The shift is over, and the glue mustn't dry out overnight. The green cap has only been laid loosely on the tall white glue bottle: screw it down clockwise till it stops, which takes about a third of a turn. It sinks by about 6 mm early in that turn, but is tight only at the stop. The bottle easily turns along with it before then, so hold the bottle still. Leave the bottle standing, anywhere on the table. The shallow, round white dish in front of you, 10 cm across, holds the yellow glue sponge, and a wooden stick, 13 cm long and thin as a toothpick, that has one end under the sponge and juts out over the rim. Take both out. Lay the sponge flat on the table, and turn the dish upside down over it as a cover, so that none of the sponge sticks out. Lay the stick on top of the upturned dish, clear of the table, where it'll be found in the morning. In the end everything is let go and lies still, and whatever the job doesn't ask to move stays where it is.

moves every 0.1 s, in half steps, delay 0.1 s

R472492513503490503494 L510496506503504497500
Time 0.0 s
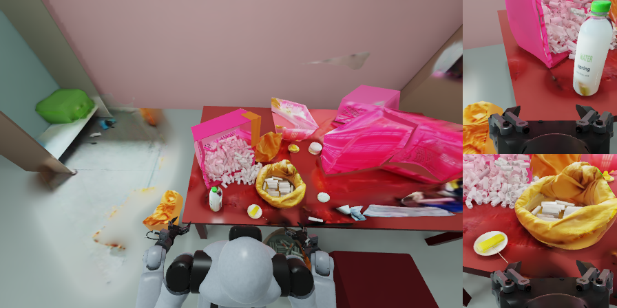C552 R596791341485558580598500519090e585748195 L432788350527556578594500467090e422742201

R446484525506478507494 L517492512507506496500
R439482529506476509488e562494520 L520492514507508494500
R441484529506476509488e567490523 L522492513507508494500e476494510
R436488526506474509488 L520492516509508494500e474494510
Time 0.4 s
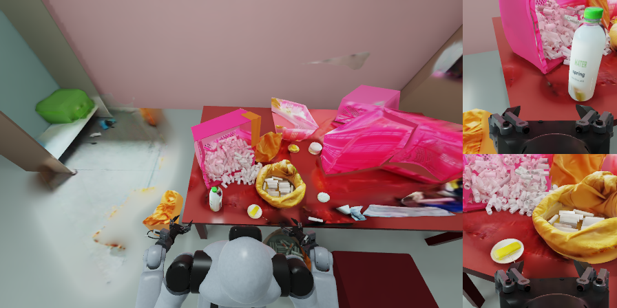C552 R586788346472554579595503532081e591748198 L436786352532552579593499463090e421743202

R441486527506476509491 L521496511507508494500
R439484529506478509494 L519496512507508494500
R435482530506476509500e567502546 L522492513507508494500
R439484527506476509500e569496547 L520492514507508494500
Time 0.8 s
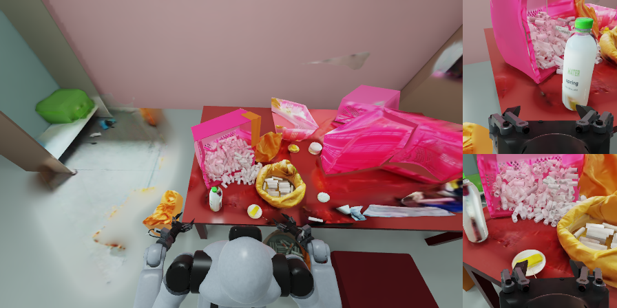C552 R572784353453547574586508550069e603750207 L440785355539546580590498457090e418743205

R443488526506476507500 L520490514509508496500
R437484530506474509500 L520492514509508496500
R439482529506476509500 L520494514507508494500
R441484529506476509500 L520494514507508494500
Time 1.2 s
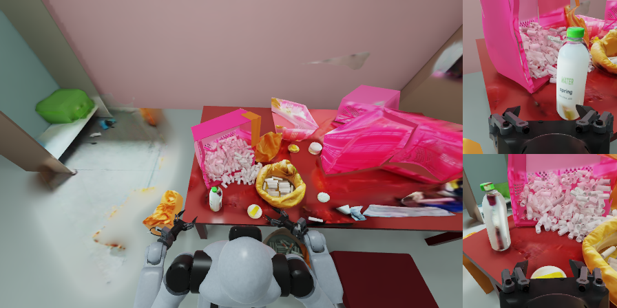C552 R561781357439542568577510563069e614751217 L443783358544540580588497453090e416745207

R437484528507476511500e551504574 L522490515507508494500
R441486529506478509500e549502575 L522492513507508494500
R441488527506476507500 L520490514509508494500
R437484528506474509500 L520492514509508494500
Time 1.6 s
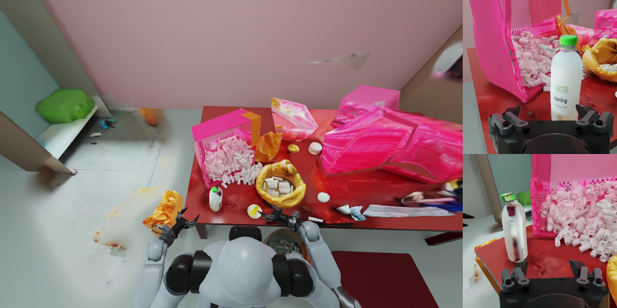C552 R546777363425534556563511577069e623754233 L448781361551533579585497447090e414748210

R441484529506476509500 L520492514507508494500
R441484529506476509500 L520492514507508494500
R440484531506476509500 L522492515509508494500
R442484531506478509500 L520492514507508494500
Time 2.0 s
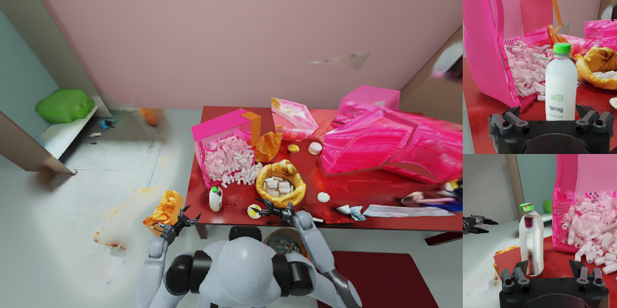C552 R534773369414526543547511588069e624759250 L452779363557527578581497442090e413751214

R440484531506476509500 L520492514507508494500
R438484531506474509500 L522490515509508496500
R443484530506478507500 L522492513507508494500
R443486530506478509500 L520492514507508494500
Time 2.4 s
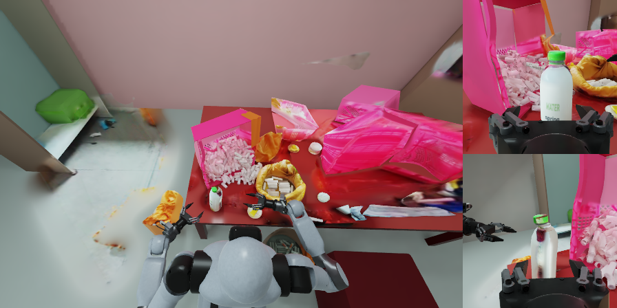C552 R521769374406519529531509595069e620766269 L456778366562521576578497437090e412755218

R438484531506476509500 L520492516509508494500
R440486533506478507500 L520492514507508496500
R442484531506478509500 L520492514507508496500
R442486531506476509500 L520490514509508494500
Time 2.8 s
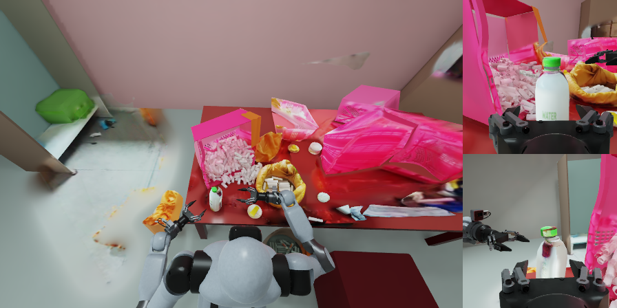C552 R509765379402512513514506599069e613769286 L460776369566514573574499433090e410758223

R445488530506478507500 L519492512507508494500
R468492522503488503500 L512496507503506497500
R473496517503490503500e492484545 L510494508503504497500
R472496513503488503500e493480547 L510496508503504497500
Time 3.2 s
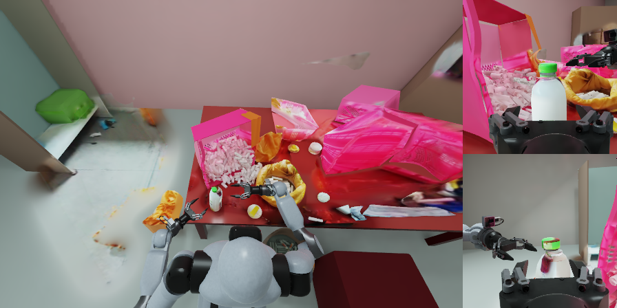C552 R501763383400508502503503600069e606770298 L462775371570510571572499430090e410760226

R472496513503488503500 L510496506503504497500
R476496512501492504500 L507496504503504497500
R482498511500494502500 L507496504
R485496508502494501500e505478528 L507496504
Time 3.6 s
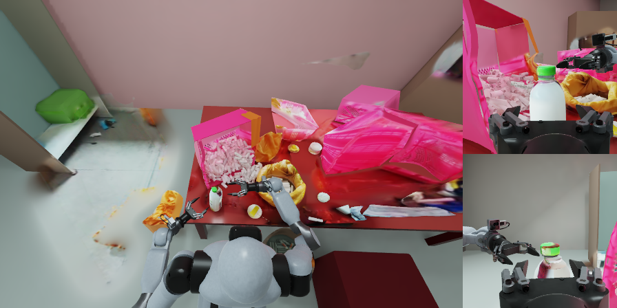C552 R496762385400505495495501600069e604767307 L464774372571508570570500428090e409761228

R487498507e512474526 L505498503501502498500
R491502504500496500500 L505498503
R490502502500494500500 L505498503502502500500
R489498505 L505496503
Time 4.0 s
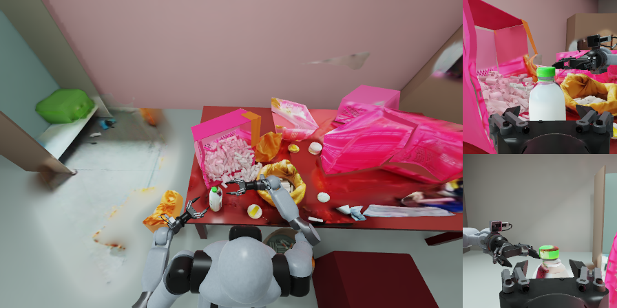C552 R494761386400504491491500600069e604763311 L465774372572506569569500428090e409762229

R491498506502496501500e505482519 L504498501
R495500503e509484512
R500506502
hold
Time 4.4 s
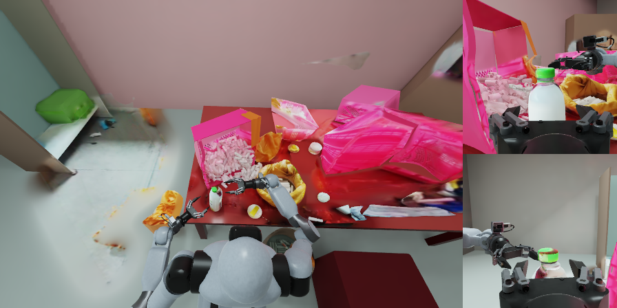C552 R492760387401503490490499599069e603762314 L465773373572506569569500427090e409763230

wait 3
R478504501498494500494 L516500517
R455506501498486500494 L533502533
R446504499500486500495 L540502540
R455504501501492498500e481482533 L540504538
